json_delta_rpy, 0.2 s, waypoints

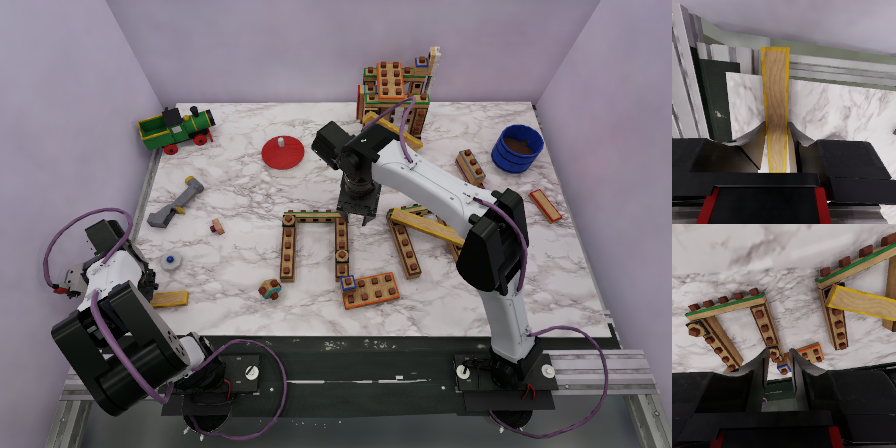R 313 -2 120, 25 -6 -97, -22 -98 0, 32. L 154 478 20, -4 48 -88, 100 8 0, 31. Camera -107 49 848, 48 -1 -88, -1 -100 0

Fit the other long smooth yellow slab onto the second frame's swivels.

{"right": {"position": {"x": 3.8, "y": -18.7, "z": 12.2}, "rotation": {"roll": 0.2, "pitch": 0.3, "yaw": -0.2}, "grip": 0.38}, "left": {"position": {"x": 3.4, "y": -2.1, "z": 20.2}, "rotation": {"roll": 0.4, "pitch": 0.5, "yaw": -0.5}, "grip": 0.00}}
